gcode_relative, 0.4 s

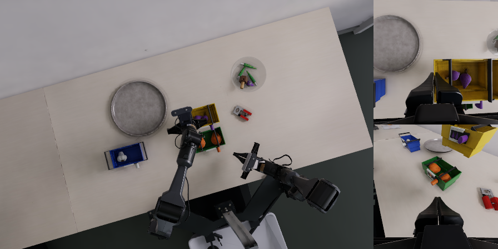R 197 -100 72, 50 62 -61, 78 -63 0, 0. L 403 79 148, 34 0 -94, -1 -100 0, 3. Camera 339 94 1481, 4 -1 -100, -28 -96 0

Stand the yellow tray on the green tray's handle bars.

T2 G91 G1 X-51.5 Y-4.8 Z5.0 A0.0 B0.2 C0.8 S0.0
